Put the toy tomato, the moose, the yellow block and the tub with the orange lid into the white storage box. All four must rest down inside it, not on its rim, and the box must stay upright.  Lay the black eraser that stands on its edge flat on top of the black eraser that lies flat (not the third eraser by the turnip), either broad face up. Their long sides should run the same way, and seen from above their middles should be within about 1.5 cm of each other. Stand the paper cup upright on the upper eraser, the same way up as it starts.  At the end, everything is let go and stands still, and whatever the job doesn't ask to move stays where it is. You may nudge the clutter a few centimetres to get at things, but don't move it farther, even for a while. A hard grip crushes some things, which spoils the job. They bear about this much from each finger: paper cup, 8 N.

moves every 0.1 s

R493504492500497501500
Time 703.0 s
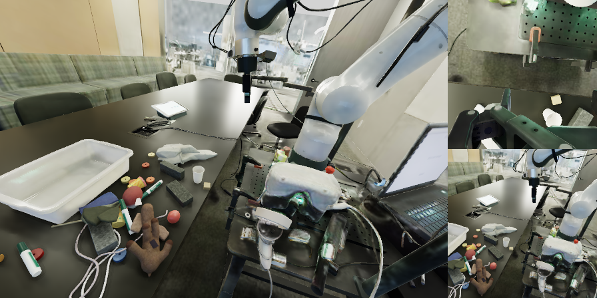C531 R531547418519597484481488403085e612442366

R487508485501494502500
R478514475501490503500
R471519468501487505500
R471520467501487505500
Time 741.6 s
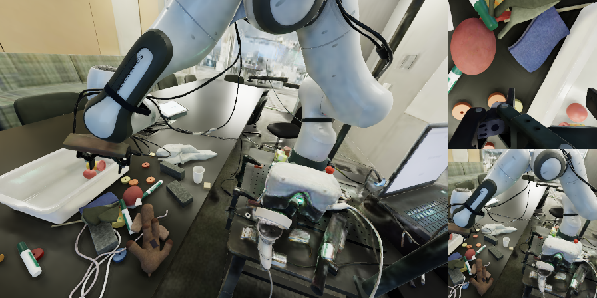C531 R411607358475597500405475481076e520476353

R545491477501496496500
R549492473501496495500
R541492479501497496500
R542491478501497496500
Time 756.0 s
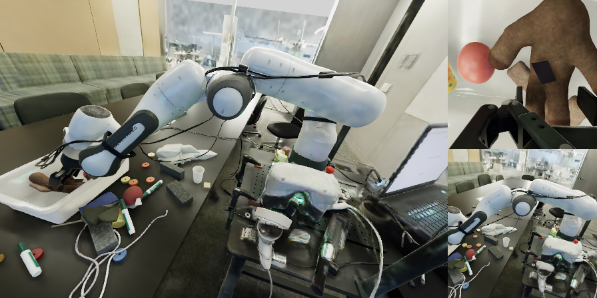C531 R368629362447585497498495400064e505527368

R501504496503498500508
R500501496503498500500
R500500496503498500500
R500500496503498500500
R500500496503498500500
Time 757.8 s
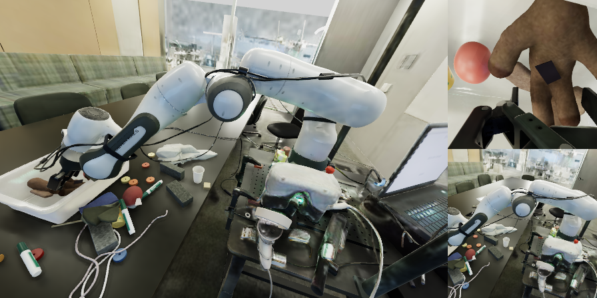C531 R367628361446584498500498400068e505526367

R502450501
R505432501
R524429508499502495492
R543432514499503492492
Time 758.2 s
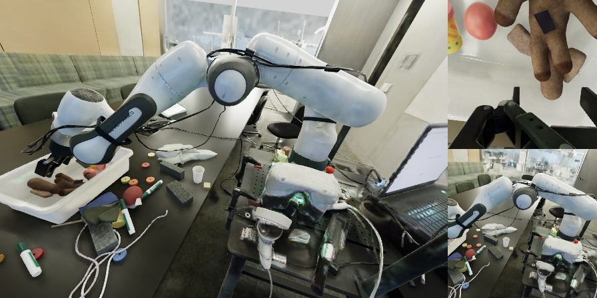C531 R364612362444583499499498400063e505515367

R559455520498505489494
R570476523498505487500
R574491523497506486500
R562498515497504489500
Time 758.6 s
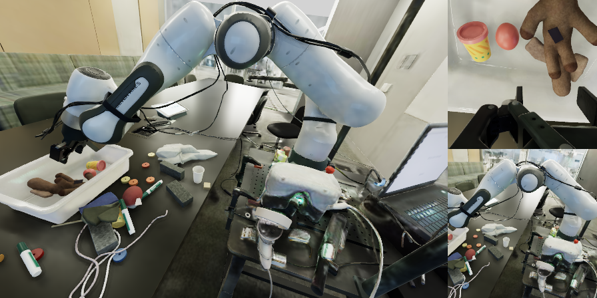C531 R376604369451587501494498400060e509496369

R560498513497504490500
R559497512497504491500
R561496514497505491500
R550494510497504493500
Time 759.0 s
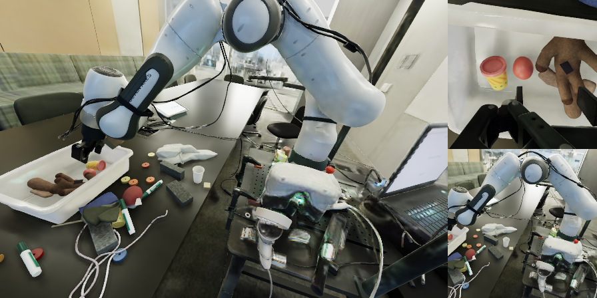C531 R389606375459591503489498401060e512487371

R551492511497504493500
R552492511496505493500
R557493513496505492500
R548493509497504494500
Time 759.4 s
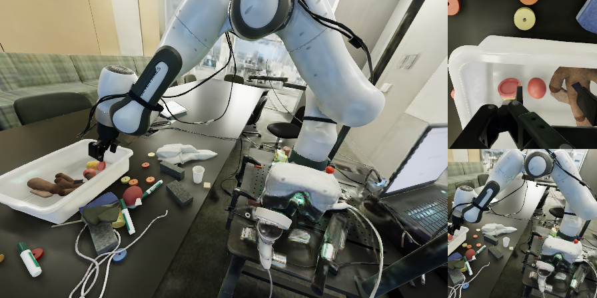C531 R400607380464593503484497401060e515480372

R550492510497504493500
R552492510497505493500
R556493512496505492500
R547493508496504493500
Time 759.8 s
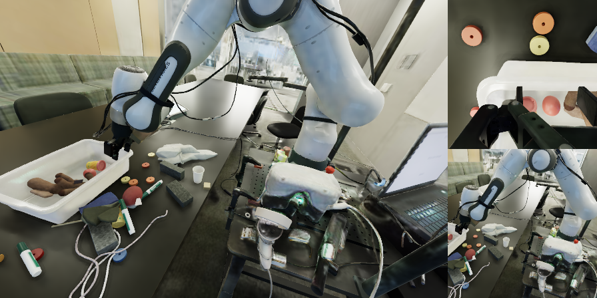C531 R409607385469595504479498402060e518475374

R549492509496504493500
R551492509496504493500
R556493510496505492500
R547492506497503493500
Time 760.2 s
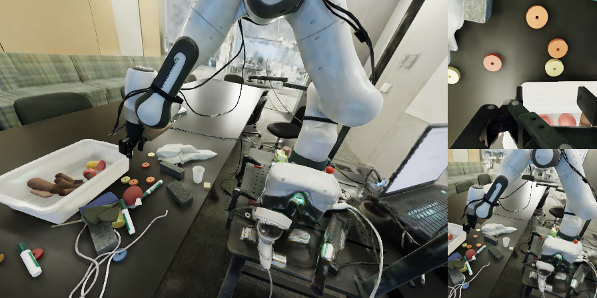C531 R422609391476597504473498404060e522470376

R548491507497503493500
R549491508496504493500
R554492510496504493500
R545492507496503494500
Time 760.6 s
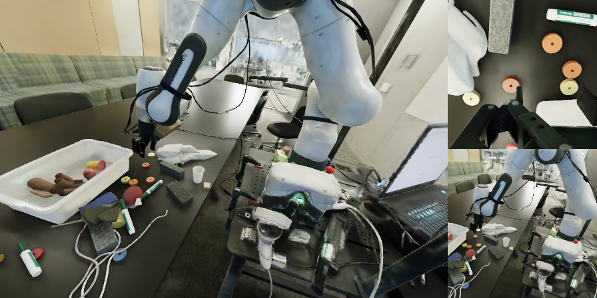C531 R433609396482598504468498405060e525466378

R546495507497503494500
R547498507496503493500
R551502509496504492500
R541500505496502494500
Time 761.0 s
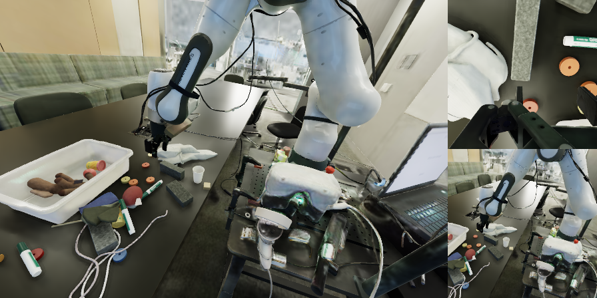C531 R444612401489599504463499407060e527464380

R535508504496503494500
R531518501496504493500
R530526500496504492500
R522523499496503493500
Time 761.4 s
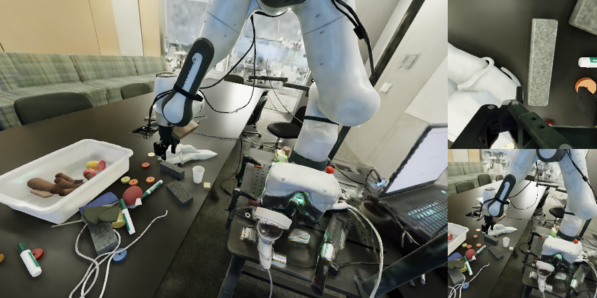C531 R452617404495600503459501409060e527465381

R515526497497502495500
R508525496497502497500
R503524495497502498500
R500522496497501499500
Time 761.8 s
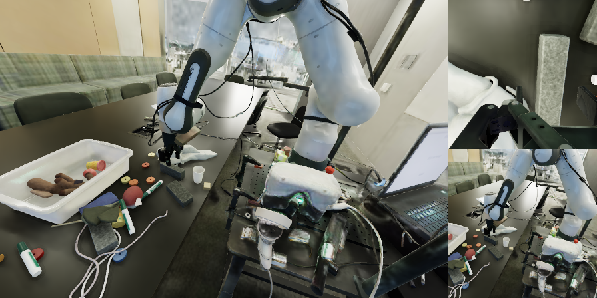C531 R456624404500600502457502410060e524469382

R498519496
R496516496
R495513495
R495511494
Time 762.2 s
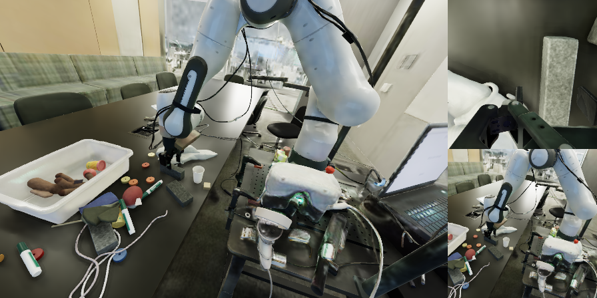C531 R457630405502600502457503410060e521473383

R495510493
R496510493
R496509493
R496506493498500502500
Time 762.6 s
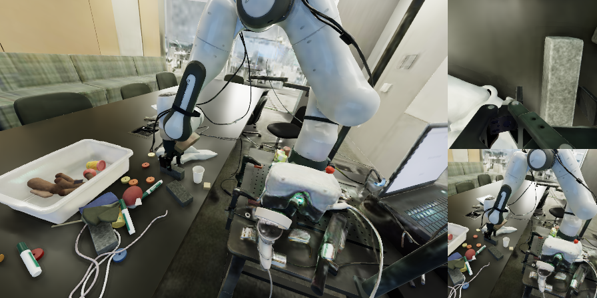C531 R457632405502600502457503410060e519475383

R495504492498500502500
R495501492498500502500
R495500492497500502500
R496500492497500502500
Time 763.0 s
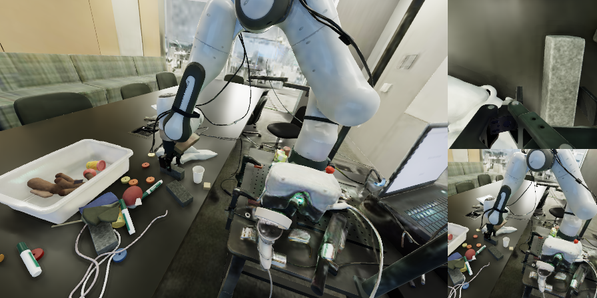C531 R457633405502600502457503410060e519475383

R497500492497500502500
R497500492497500502500
R497500492497500502500
R497500492497500502500
R497500492497500502500
R498500493
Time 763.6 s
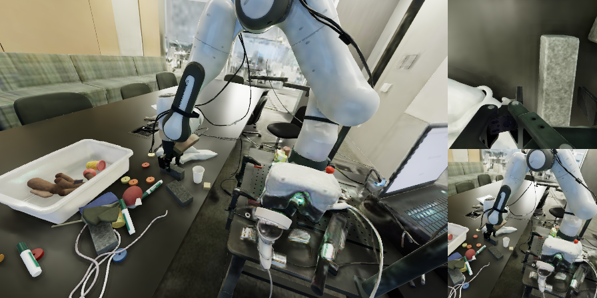C531 R456633404501600501456501410060e519475383

R499500496
hold
hold
hold
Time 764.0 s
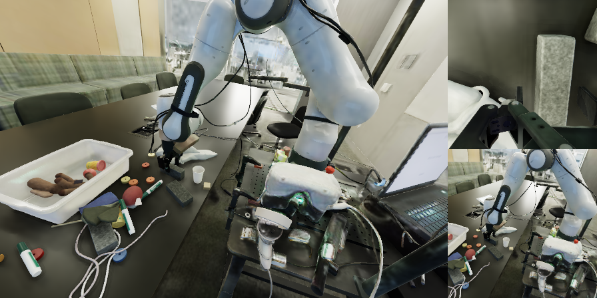C531 R456633403500600500456500410060e519475384

hold
R501500499500499500460
R501500500500500500460
R501499500500500500460
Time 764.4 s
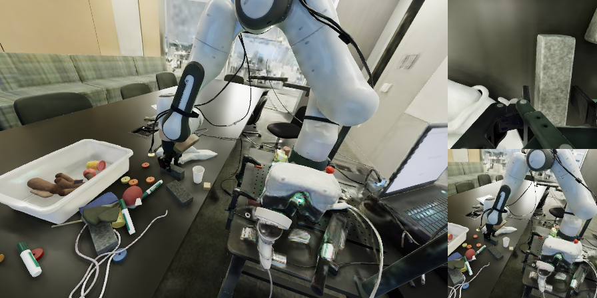C531 R455633403500600500456500410042e519476384

R501499500500500500460
R501499500500500500462
R501499500500500500470
R501499500500500500470
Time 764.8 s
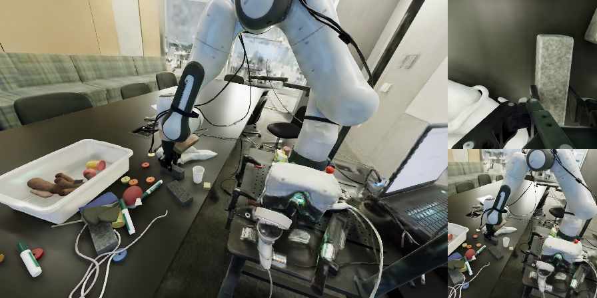C531 R455633403500600500456500410030e519475383

R501499500500500500470
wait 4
R503488499
R504476498
R505460487505502497490
R506447476510503494490
R510452468516506490490
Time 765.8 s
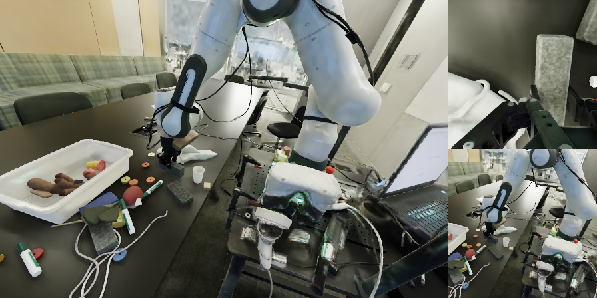C531 R455626401502600504455504411030e522471378

R513461463519507487490
R517476465522508485490
R519487472523509484490
R516494479525509484490
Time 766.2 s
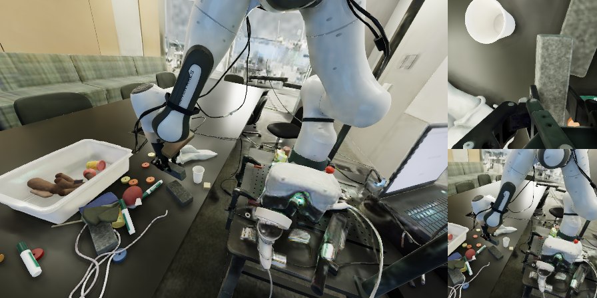C531 R461619387517596520452526416030e524468361

R511497483526509485490
R507500485527509485490
R505502485528509486490
R503502485528508486490
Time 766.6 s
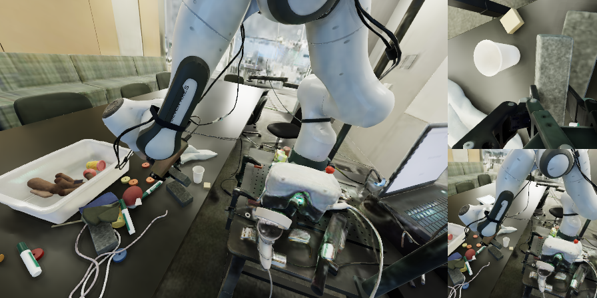C531 R467619378535586536452550428030e523474349

R501501484529508486490
R496500493523505490490
R494500494523504491490
R495500496522505491490
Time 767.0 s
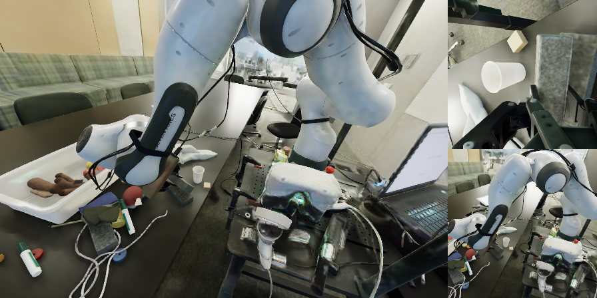C531 R470621372546575547455566439030e520483341

R495498498520504492490
R493502498517503495490
R493504498513501498490
R494504499510501499490
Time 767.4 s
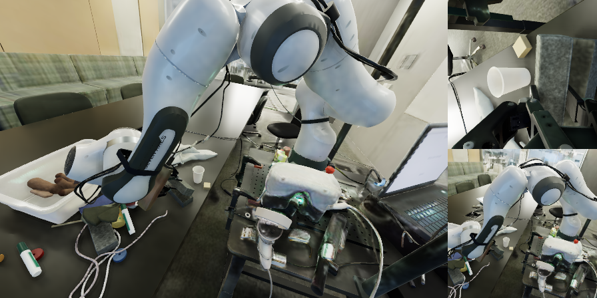C531 R471623370553565554459575449030e517493337

R494500500509501500490
R495499500508501500490
R495500500507501501490
R496502500506501501490
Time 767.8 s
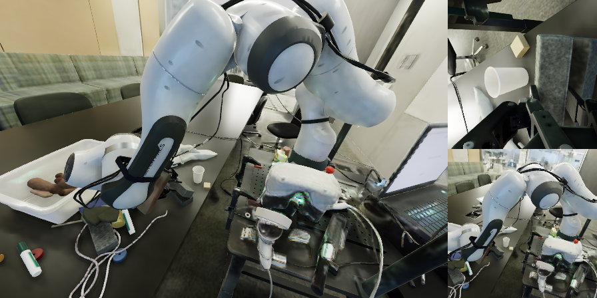C531 R471625370554564555459577451030e516496336

R497502500506501501490
R497501500505501501490
R497501500505501501490
R497501500505500501490
R497501500505500501490
R497501500505500501490
R497501500505500501490
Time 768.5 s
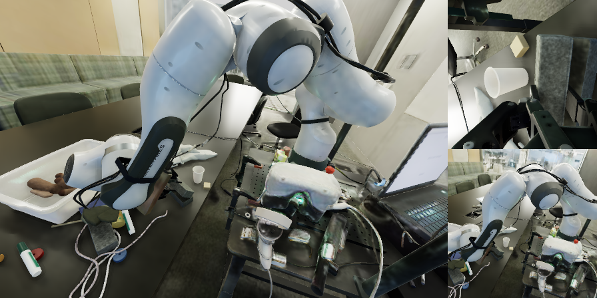C531 R471626370554563556459577452030e516497336

R497501500505500501490
R497501500505500501490
R497500501504500500490
R497499501
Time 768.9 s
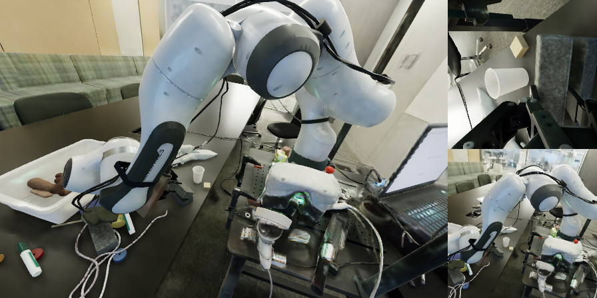C531 R471626370554562557458579455030e516498335

R497499502
R497499502
R497499502
R497499502
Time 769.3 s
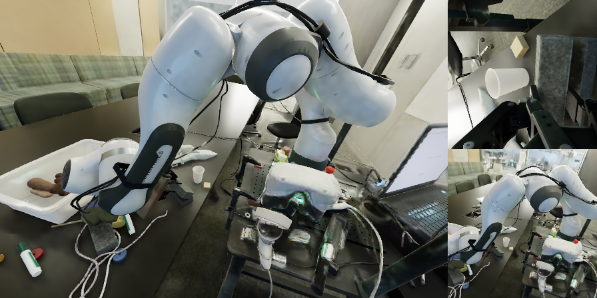C531 R471626369555561558459579455030e516499335

R497499502
R498499502
R498499502
R499499502
R499499502
